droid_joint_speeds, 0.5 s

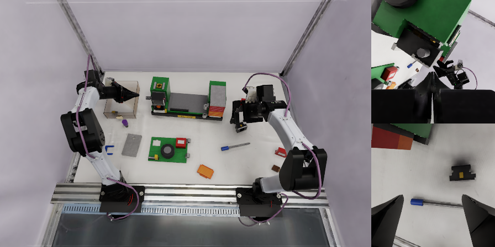R joints 4 82 64 -41 -17 -2, 321 -233 138, 47 33 -82, 25 -94 -24, 89. L joints 16 109 85 -38 56 -51, 430 268 187, 49 -72 -49, 51 -22 83, 0. Camera -173 12 956, 50 1 -87, 2 -100 -1

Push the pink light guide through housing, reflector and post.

[0.00, 0.00, 0.00, 0.00, 0.00, 0.00, 0.00, 0.03, 0.46, 0.43, -0.43, 0.23, 0.35, 1.00]
